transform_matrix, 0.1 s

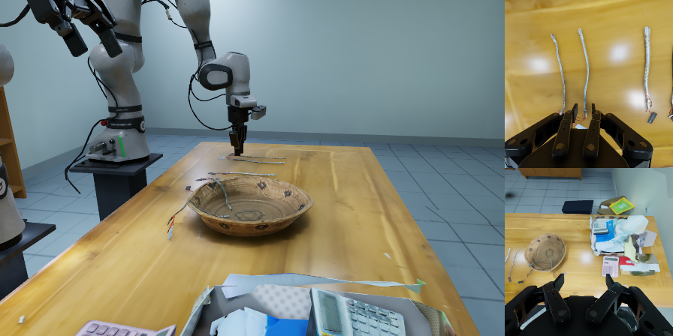R 342 -362 387, 44 -2 -90, 0 -100 2, 89. L 380 414 37, 0 1 -100, -12 -99 -1, 34. Camera 646 -858 391, -16 94 -31, 99 17 0
right matrix: 0.898 0.005 0.440 0.342 0.014 -1.000 -0.017 -0.362 0.440 0.021 -0.898 0.387; gripper: 0.089
left matrix: 0.992 -0.123 0.002 0.380 -0.123 -0.992 0.010 0.414 0.001 -0.010 -1.000 0.037; gripper: 0.034

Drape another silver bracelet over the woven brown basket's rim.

left matrix: 0.992 -0.127 0.002 0.381 -0.127 -0.992 0.009 0.414 0.001 -0.009 -1.000 0.036; gripper: 0.033
